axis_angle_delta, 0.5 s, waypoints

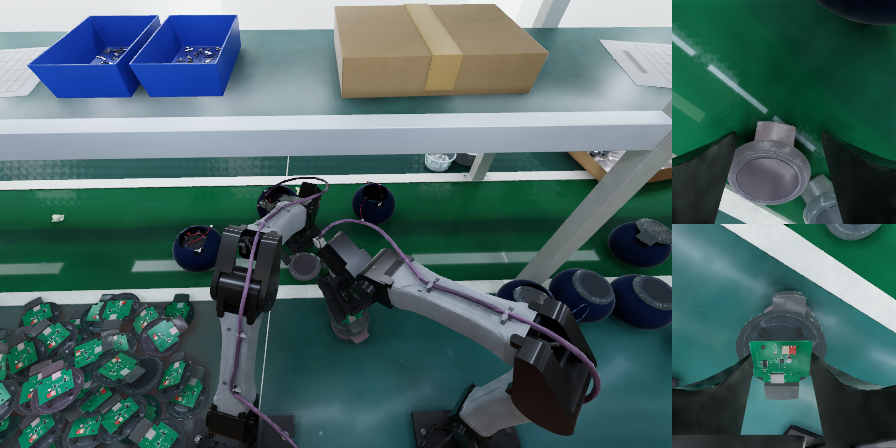R 235 6 114, 37 22 -90, 49 -87 -1, 58. L 454 140 15, 32 29 -90, 67 -74 0, 86. Camera -83 44 799, 63 -2 -77, -3 -100 0

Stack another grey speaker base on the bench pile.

right position: -0.1 -0.7 -2.8; rotation: -0.72 0.69 0.10 4.3; gripper: 4.3
left position: 0.1 0.3 -0.2; rotation: 0.00 0.00 1.00 1.4; gripper: 8.7
